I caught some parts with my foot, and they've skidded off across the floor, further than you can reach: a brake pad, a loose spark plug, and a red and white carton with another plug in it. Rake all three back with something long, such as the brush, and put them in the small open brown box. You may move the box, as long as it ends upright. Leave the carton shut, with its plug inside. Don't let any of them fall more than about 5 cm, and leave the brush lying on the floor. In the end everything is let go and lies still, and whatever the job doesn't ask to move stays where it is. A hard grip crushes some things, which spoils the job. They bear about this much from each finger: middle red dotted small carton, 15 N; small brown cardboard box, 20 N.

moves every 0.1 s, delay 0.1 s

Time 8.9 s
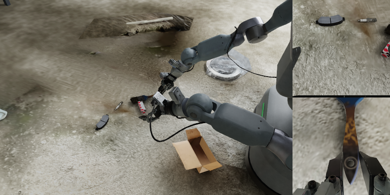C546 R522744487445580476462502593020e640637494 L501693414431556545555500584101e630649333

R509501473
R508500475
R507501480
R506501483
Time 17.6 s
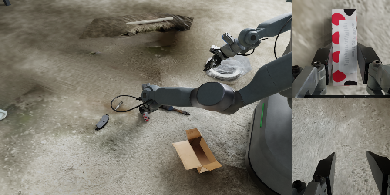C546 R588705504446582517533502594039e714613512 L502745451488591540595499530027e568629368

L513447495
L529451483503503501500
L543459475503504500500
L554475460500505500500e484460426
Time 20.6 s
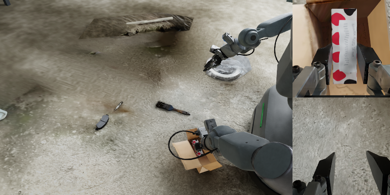C546 R588705504446582517533502594039e714613512 L568737390492590543598499520027e582605295

L501508499499500500514
L501503499499501499506
hold
hold
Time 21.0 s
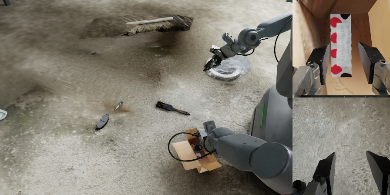C546 R588705504446582517533502594039e714613512 L569740390493590542598499520035e581607296

hold
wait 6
L500492500
L500483500
L500460502
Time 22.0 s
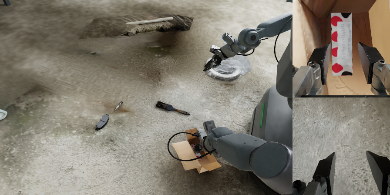C546 R588705504446582517533502594039e714613512 L569739389493591542598499519034e581605295

L499442504
L499431514504497501500
L500429522505494501500
L500438535506490502500
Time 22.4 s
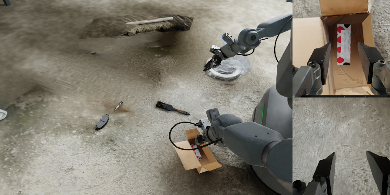C546 R588705504446582517533502594039e714613512 L568717390491590542597499523034e582595289

L497446545508487503500
L499467558510482503500
L498483568511477505500
L501501571511476505500
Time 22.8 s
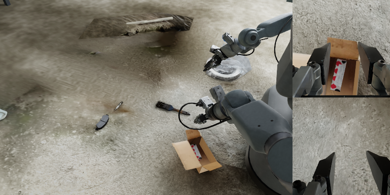C546 R588705504446582517533502594039e714613512 L564700409474584547588501547034e583600292

L499512568511476506500
L497526561508476506500
L496534557507476506500
L496546548505479506500
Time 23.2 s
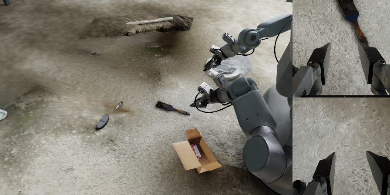C546 R588705504446582517533502594039e714613512 L562704438449573545566500575034e589631316

L497557539503483505500
L497558526500487504500e535529553
L497553517499489503500e531520545
L497539508499492502500
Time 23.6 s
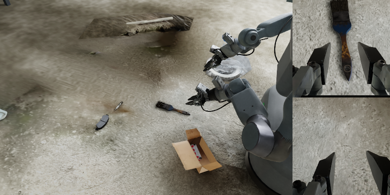C546 R588705504446582517533502594039e714613512 L560725456433565535546499589034e602648342

L497525503499496501500
L497512500
L498504500
L498500500
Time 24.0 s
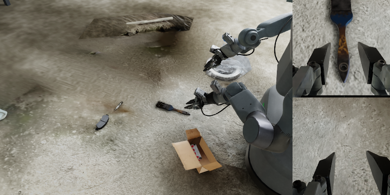C546 R588705504446582517533502594039e714613512 L560732457432565533543501590034e606650349

hold
hold
L499510500
L500521499
L500529496
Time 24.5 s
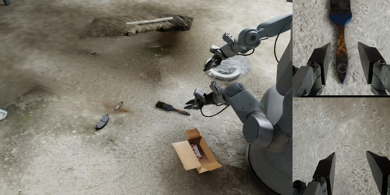C546 R588705504446582517533502594039e714613512 L559734458432565533543499590034e606650350

L501532496
L502527496
L501522496
L501512497499500501466
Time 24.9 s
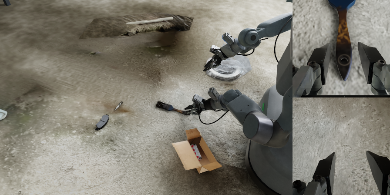C546 R588705504446582517533502594039e714613512 L559745457431565533543500590034e608651354

L501504498499500500466
L501501499500500500478
L502501499500500500480
L502501499500500500480
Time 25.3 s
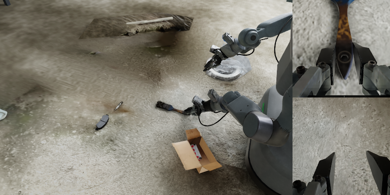C546 R588705504446582517533502594039e714613512 L559746457431565533543500590020e608651355

L502501499500500500480
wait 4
L500493500
L500484500
L494467500
L488455499
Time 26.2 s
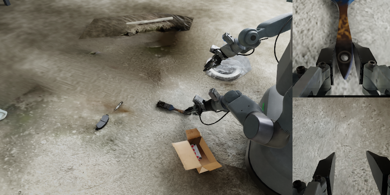C546 R588705504446582517533502594039e714613512 L560743456431565532543502590020e607650353

L469461495503499502490
L454472491504499503490
L441485480502499504490
L435489478502499505490
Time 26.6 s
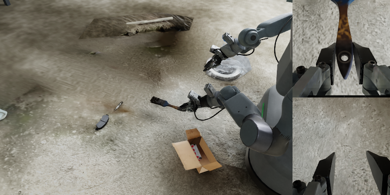C546 R588705504446582517533502594039e714613512 L547732451430563533543501590020e601648344

L433492477503499505490
L432493476502499505490
L431494474501499505490
L431493475502498505490
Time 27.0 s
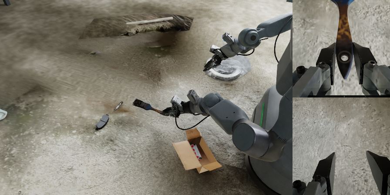C546 R588705504446582517533502594039e714613512 L522730441426558535543501590020e592643337

L439493476502498504490e490494495
L447494480501499504490e493495497
L464496486501499503490
L475496490
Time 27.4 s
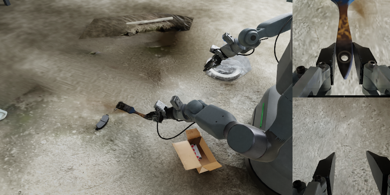C546 R588705504446582517533502594039e714613512 L501728433423554535542501591020e588640335

L488496497
L493496499
L496497500
L496497500
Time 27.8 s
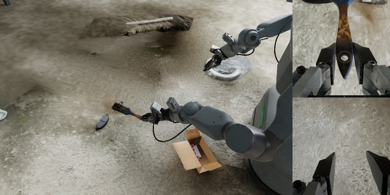C546 R588705504446582517533502594039e714613512 L497728431423553535542501591020e587640335

L496497500
L496497500
L497497500
L498498500
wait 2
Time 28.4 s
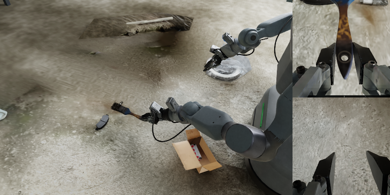C546 R588705504446582517533502594039e714613512 L497727431422553535541501591020e586640336

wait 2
L500510501499499496490
L500520500497499492490
L499533500494499488490
L498542498493498485490
L489529502495498489490
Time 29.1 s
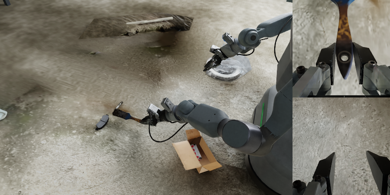C546 R588705504446582517533502594039e714613512 L497738432431565531540500591020e584640341

L481514505497499494490
L475504508498499497490
L474500509
L473499508499500499490
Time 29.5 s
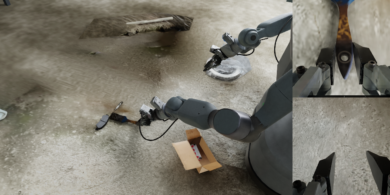C546 R588705504446582517533502594039e714613512 L490743435437572528539499592020e579639352

L472500506
L469500502499500499490
L470502499498501499490
L469502492
